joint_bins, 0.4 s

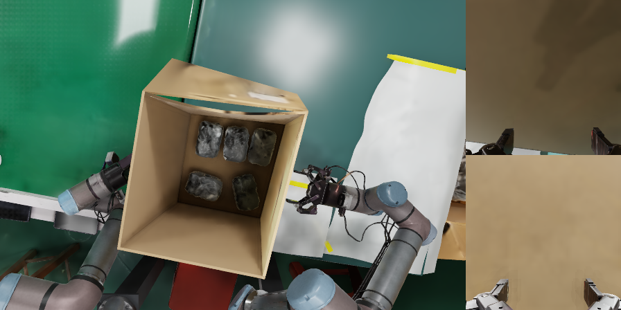R joints 46 -55 88 -5 -33 -24, 535 -322 278, 23 94 24, 97 -24 2, 88. L joints 77 -54 111 -225 -137 -95, 634 100 247, 50 -85 -14, -27 -1 -96, 87. Camera 689 -168 1508, -5 2 -100, 0 -100 -2

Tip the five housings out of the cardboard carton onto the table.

128 128 128 127 129 129 255 128 129 127 128 127 128 255
